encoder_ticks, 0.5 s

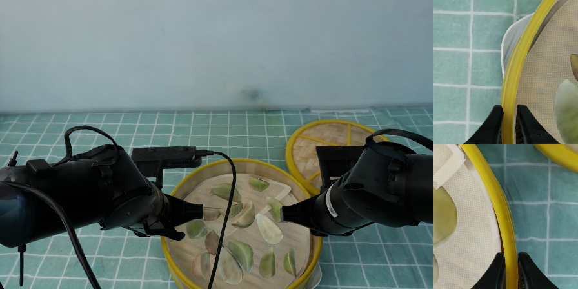R joints 38 88 -47 -21 40 55, 264 -139 89, 34 0 -94, -2 -100 -1, 7. L joints -42 90 -50 18 38 -55, 269 112 93, 36 -2 -93, -1 -100 2, 7. Camera 14 13 538, 69 2 -72, -1 -100 -3
2475,3045,1514,1809,2498,2672,7,1573,3067,1477,2254,2475,1420,7

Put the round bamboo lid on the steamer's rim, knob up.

2477,3043,1514,1804,2501,2668,29,1573,3066,1479,2253,2481,1427,29
